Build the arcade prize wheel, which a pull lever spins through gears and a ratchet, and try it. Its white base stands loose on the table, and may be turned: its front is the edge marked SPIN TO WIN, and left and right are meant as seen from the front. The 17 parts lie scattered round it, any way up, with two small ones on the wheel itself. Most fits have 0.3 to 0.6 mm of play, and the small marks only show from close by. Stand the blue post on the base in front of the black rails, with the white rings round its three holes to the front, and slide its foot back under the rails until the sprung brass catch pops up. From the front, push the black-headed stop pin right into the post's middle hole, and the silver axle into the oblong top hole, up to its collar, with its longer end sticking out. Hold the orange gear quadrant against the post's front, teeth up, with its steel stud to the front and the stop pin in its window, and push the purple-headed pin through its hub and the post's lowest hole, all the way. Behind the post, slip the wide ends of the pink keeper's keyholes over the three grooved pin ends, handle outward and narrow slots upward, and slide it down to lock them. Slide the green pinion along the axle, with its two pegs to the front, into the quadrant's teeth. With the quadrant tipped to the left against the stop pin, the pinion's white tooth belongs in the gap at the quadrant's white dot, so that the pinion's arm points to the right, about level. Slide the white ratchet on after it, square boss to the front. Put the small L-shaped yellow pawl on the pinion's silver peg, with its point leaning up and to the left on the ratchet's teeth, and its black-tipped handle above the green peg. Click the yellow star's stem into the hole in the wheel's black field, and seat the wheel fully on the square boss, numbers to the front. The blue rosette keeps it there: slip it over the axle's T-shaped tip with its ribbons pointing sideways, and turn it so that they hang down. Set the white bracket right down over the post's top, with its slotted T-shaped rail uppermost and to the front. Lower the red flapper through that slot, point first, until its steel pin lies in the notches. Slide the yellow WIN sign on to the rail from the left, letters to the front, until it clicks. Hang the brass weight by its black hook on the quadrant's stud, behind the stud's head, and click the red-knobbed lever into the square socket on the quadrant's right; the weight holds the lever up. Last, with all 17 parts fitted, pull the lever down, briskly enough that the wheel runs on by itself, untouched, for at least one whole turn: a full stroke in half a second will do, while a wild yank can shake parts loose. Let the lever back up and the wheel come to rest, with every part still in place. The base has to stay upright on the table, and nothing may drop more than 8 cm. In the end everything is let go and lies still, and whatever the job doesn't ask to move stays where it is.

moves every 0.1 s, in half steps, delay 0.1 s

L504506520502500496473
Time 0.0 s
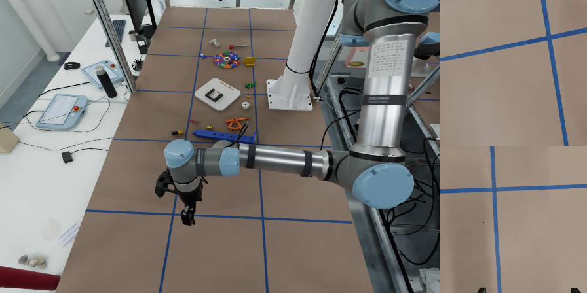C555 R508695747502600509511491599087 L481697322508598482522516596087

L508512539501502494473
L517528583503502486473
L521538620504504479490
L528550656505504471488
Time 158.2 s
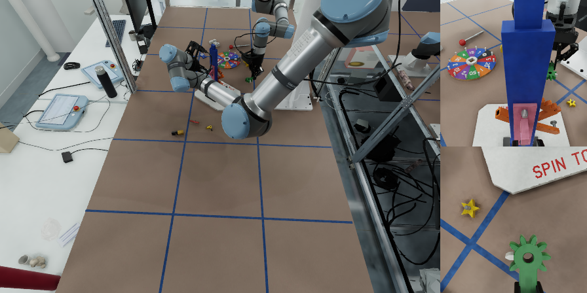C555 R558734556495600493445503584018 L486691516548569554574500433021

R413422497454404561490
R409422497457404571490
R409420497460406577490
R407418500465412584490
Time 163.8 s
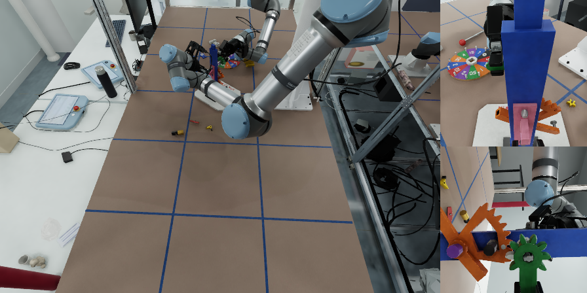C555 R498690545435500424496400503018 L486691516548569554574500433021

R482500480
R482500480
R482500478
R482500478
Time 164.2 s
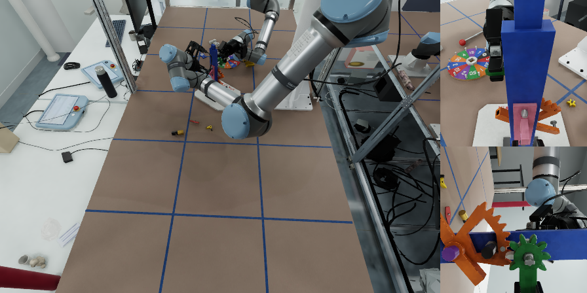C555 R496690542435500424496400503018 L486691516548569554574500433021

R482500478
R482500478
R480500478
R480500478
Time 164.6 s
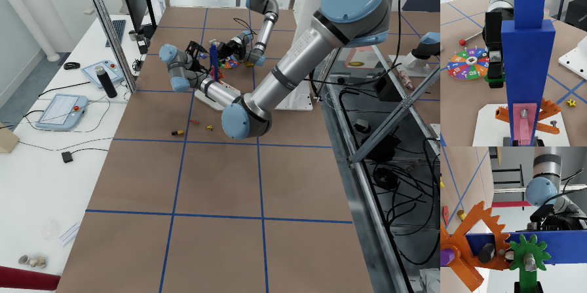C555 R493690540435500424496400503018 L486691516548569554574500433021

R482500480
R482500480
R486500485
R491500491
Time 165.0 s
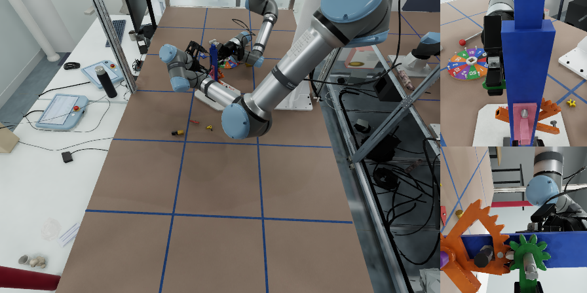C555 R491690537435500424496400503018 L486691516548569554574500433021

R495500494
hold
hold
hold
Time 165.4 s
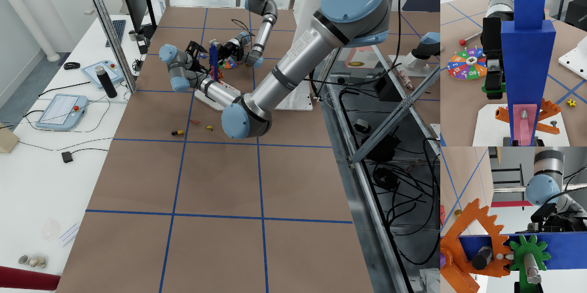C555 R490690536435500424496400503018 L486691516548569554574500433021

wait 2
R502500502500500500514
R502500502500500500513
R502500502500500500513
R502500502500500500513
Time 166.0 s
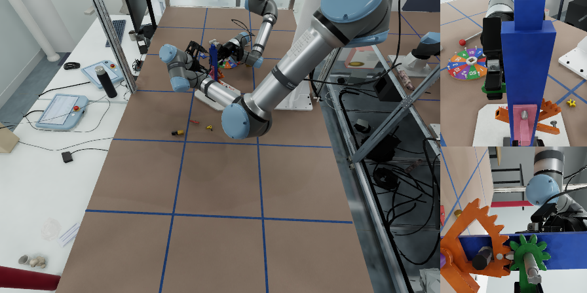C555 R490690536435500424496400503018 L486691516548569554574500433021

R502500500500500500512
hold
R511500511
R521500524
R532500539
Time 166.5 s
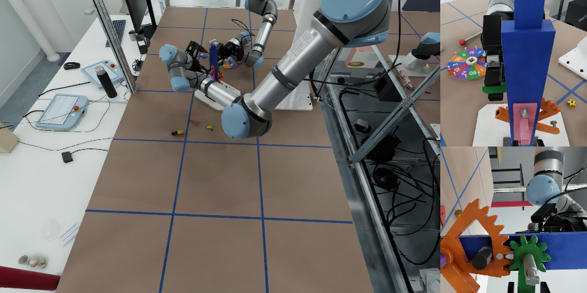C555 R491690537435500424496400503031 L486691516548569554574500433021

R541498548
R539498546
R534498541
R525498530
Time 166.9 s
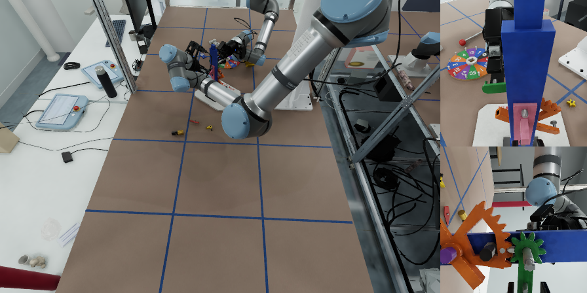C555 R495690541435500424496400503031 L486691516548569554574500433021

R516498518
R507500509
R503500506
R500500502
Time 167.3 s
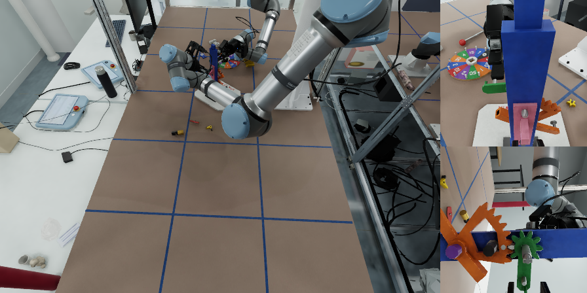C555 R497690544435500424496400503031 L486691516548569554574500433021

hold
hold
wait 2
L505508485496496504540
L509514473493490509540
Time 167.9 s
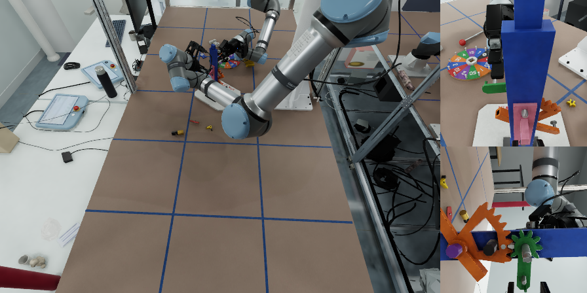C555 R497690545435500424496400503031 L486691516548569554574500433021

L522528443486480518540
L532542420478472524540
L557560410473470529532
L576574403467468532517
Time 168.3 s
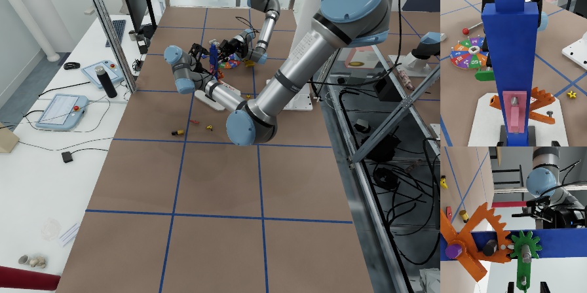C555 R497690544435500424496400503031 L487694510540575553579502438056

L604590417465474530507
L625602431465480526507
L643610449466488522500
L655614466468494517500
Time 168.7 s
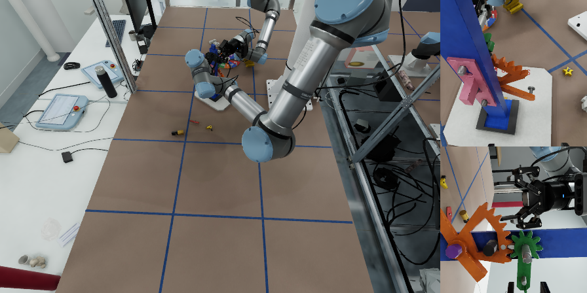C555 R497690544435500424496400503031 L498705500524586546585504447068

L661616479469502513500
L666616487471506511500
L656610494473508509500
L646604497475510509500
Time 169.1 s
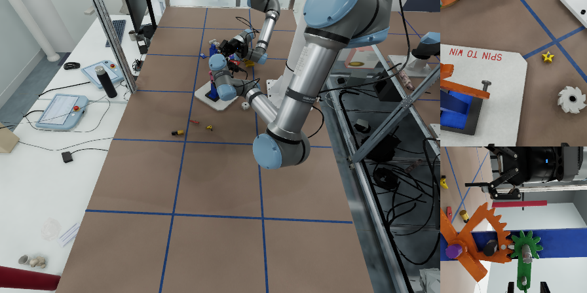C555 R497690544435500424496400503031 L516719497518592534585503448068

L627588499479510508500
L608576499483510508500
L584558499486508505500
L564544499490506503500
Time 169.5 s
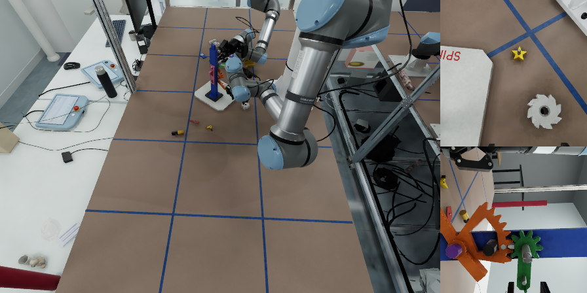C555 R497690544435500424496400503031 L532730497516596525583501444068

L544528499494504503500
L528516499
L516508500
L510504501
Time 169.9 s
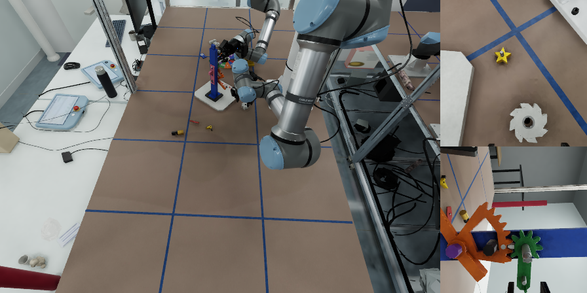C555 R497690544435500424496400503031 L538734497515597521582500442068

L506502501
L504502500
hold
hold
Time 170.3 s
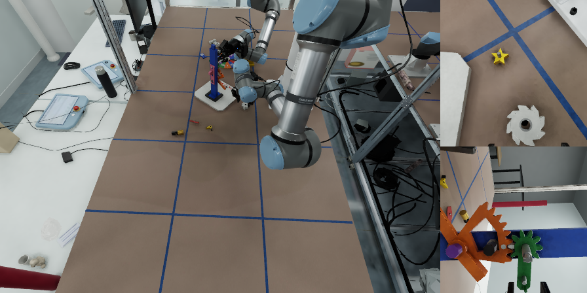C555 R497690544435500424496400503031 L539734497515597521582500442068

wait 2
L507508511
L514516523500498500500
L517526528
L519534530
L515538527
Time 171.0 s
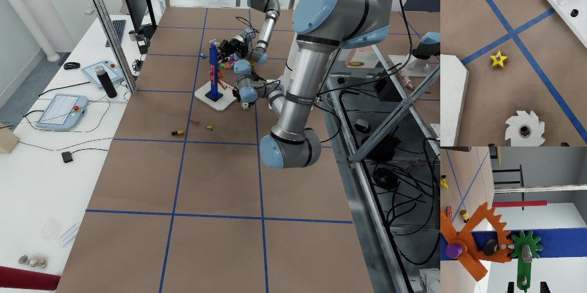C555 R497690544435500424496400503031 L540736498515597521582500443068

L512540521
L510538517
L507536513
L505532510
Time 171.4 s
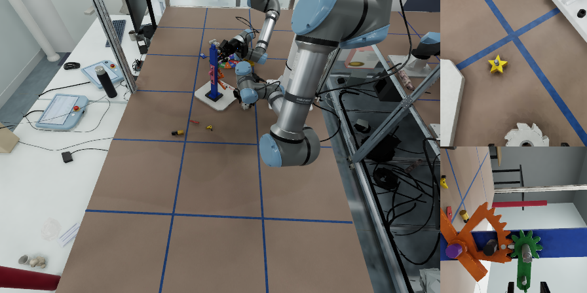C555 R497690544435500424496400503031 L542740501515597521582500443068

L503528508
L503520506
L500512504
L500506504500500500460
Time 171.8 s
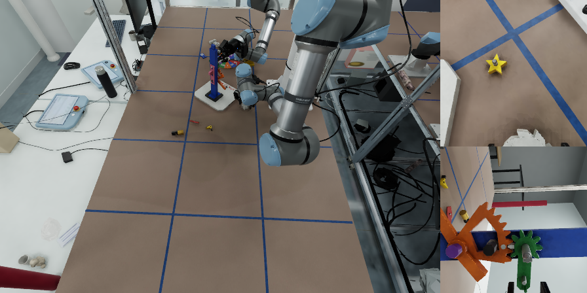C555 R497690544435500424496400503031 L542744502515597521582500443068

L500504502500500500460
L500502502500500500460
hold
L498500502500500500460
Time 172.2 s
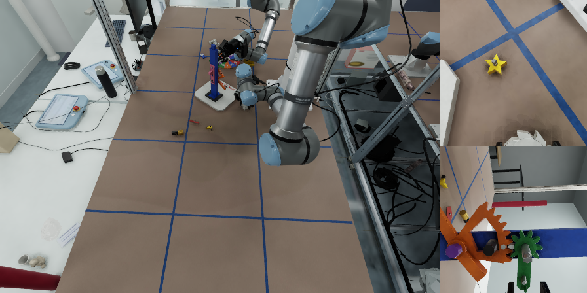C555 R497690544435500424496400503031 L543744502515597521582500443050

L498500502500500500460
L500500500500500500460
L500500500500500500460
hold
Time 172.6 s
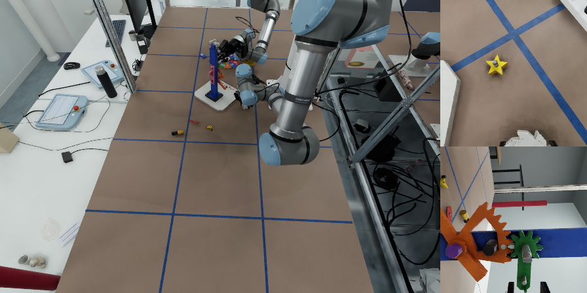C555 R497690544435500424496400503031 L542744502515597521582500443046

hold
R505488514502498500509 L500482498
R509474525504496498509 L500462498
R515454547510492495509 L500436500502500500490
R519436562511490491509 L498418502504502500490
R533416565506486479500 L499402510514504503490
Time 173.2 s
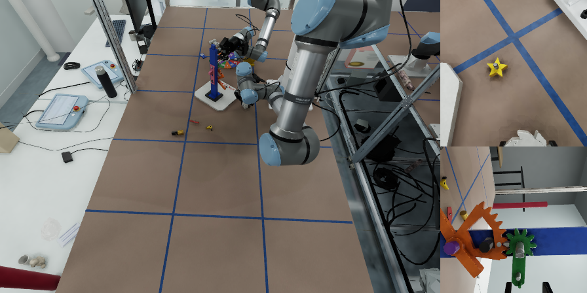C555 R498687547436502423496400501038 L543741502515597521582500443046

R549400561499484468500 L498390516523508504490
R567388545489480453500 L497372528541514506490
R584380529480478440500 L496354541557520508490
R594378512472478428500 L497340549570524513490
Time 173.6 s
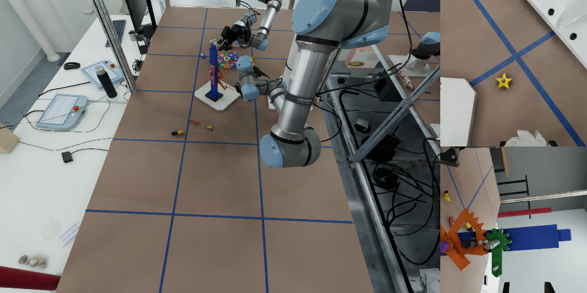C555 R504676554442509419484401500040 L543728504515594529580506441046

R602378497468478421500 L498328555578528514490
R605380487465478415500 L498322557582532517490
R609384481465478411500 L498318557582534519490
R610390474466480407500 L498316557583536523490
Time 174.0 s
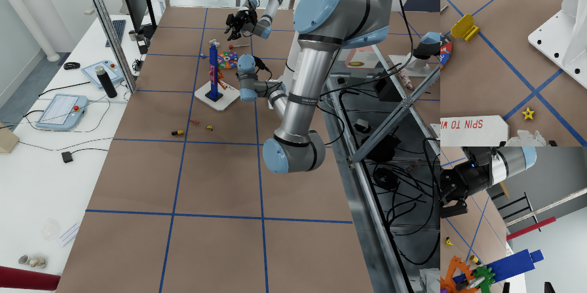C555 R515662554454514412454412510040 L542709511515582555573529438046

R611394470466480405500 L500318554583536525490
R607408467468480407500 L499320552582538530490
R603422465468480409500 L500320554580538532490
R589452465467480417500 L500320554578540534490
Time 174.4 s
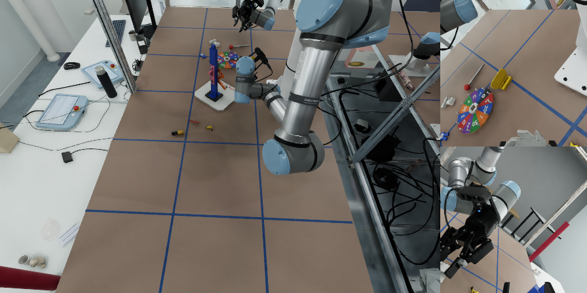C555 R528649551468516407423438515040 L542687518517560578559557443046

R577476464466480425500 L499322552576540536490
R564500463465482435500 L499334548570538537490
R553520464466484443500 L499344544564536537490
R539526470471488457500 L500368536556530532490
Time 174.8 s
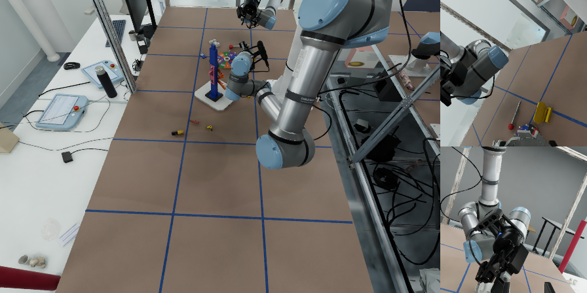C555 R538645546480511403407468515040 L542666525524536590541580457046

R530526477476490466500 L499386532547526529490
R518518484486494477500 L501412524535520525490
R511512491491496487500 L500434518526516519490
R507508493495498492500 L499456512517510512490
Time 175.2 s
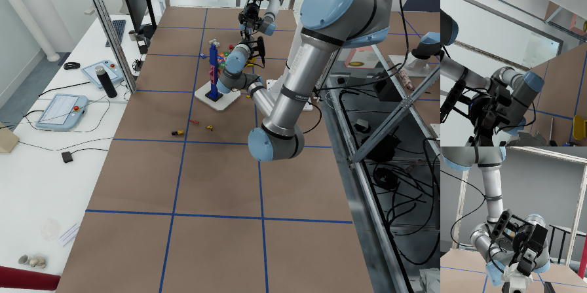C555 R542647543486503401402484514040 L542652529531521593527592470046

R504504496 L499474506511506507490
R502504498 L498484502506504503490
L498492500
L498494500
